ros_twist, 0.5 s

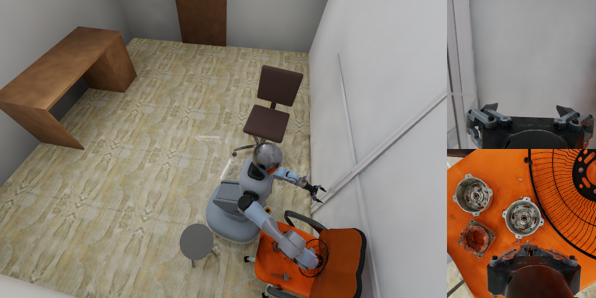R 410 -316 79, -7 7 -100, 87 -48 -10, 3. L 544 199 169, 96 -16 -23, -16 -99 1, 103. Camera 20 -667 1760, -21 52 -83, 93 37 0

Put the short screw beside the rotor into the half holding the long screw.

right_twist: {linear: {x: -0.056, y: 0.110, z: -0.004}, angular: {x: -0.01, y: -0.07, z: 0.12}}
right_gripper: {position: 0.000}
left_twist: {linear: {x: 0.000, y: 0.000, z: 0.000}, angular: {x: 0.00, y: 0.00, z: 0.00}}
left_gripper: {position: 0.103}
